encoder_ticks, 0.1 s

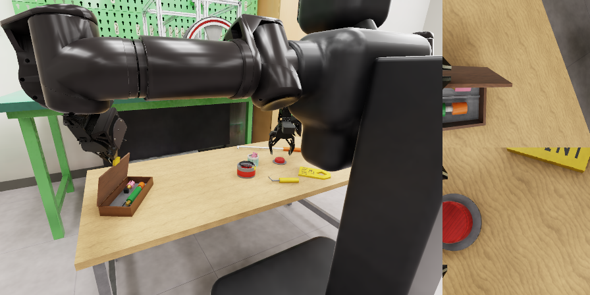R joints -77 -51 99 -92 15 -15 70, 458 -224 -274, 1 0 -100, 50 86 1, 80. L joints -59 92 -68 -97 65 41 -30, 456 505 -165, 52 -27 -81, -47 -88 -1, 4. Camera -348 493 120, 85 -42 -33, -44 -90 0
1177,1473,3173,1003,2217,1877,2842,80,1372,3091,1270,946,2789,2516,1703,4

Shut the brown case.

1177,1473,3173,1003,2217,1877,2842,80,1388,3122,1245,856,2848,2504,1787,3
